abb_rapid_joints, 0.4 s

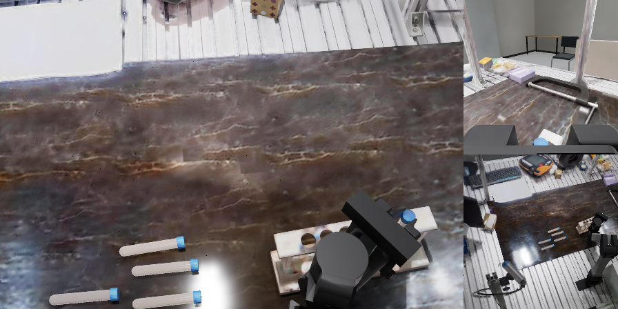R joints -21 110 48 59 33 2, 426 -265 106, 58 -81 -5, -81 -58 -1, 15. Camera 149 6 805, 50 -5 -86, -9 -100 0
MoveAbsJ [-21.5,110.1,48.2,58.6,33.0,2.5], vmax, fine, tool0;
g_MoveTo 15.2;

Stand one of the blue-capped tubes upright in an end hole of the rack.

MoveAbsJ [-21.5,110.5,48.4,58.8,33.0,2.5], vmax, fine, tool0;
g_MoveTo 33.8;
